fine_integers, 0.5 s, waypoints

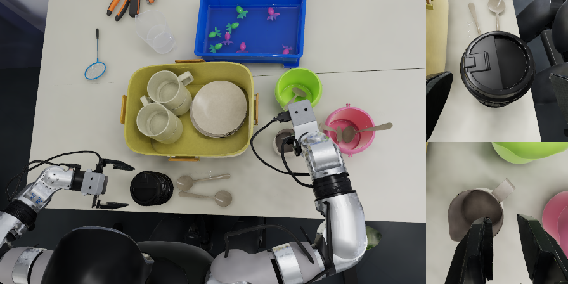R 290 -272 105, 35 11 -93, 27 -96 -1, 27. L 159 158 136, -10 -77 -62, -99 12 1, 83. Camera 149 -200 874, 16 18 -97, 1 -98 -18
29004,-27222,10513,-29988,-4149,-5648,2722,15895,15829,13587,15717,-17585,7399,8292

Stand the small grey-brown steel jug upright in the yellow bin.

29484,-27466,5736,-30189,-3765,-5800,2830,15896,15830,13586,15718,-17578,7391,8320
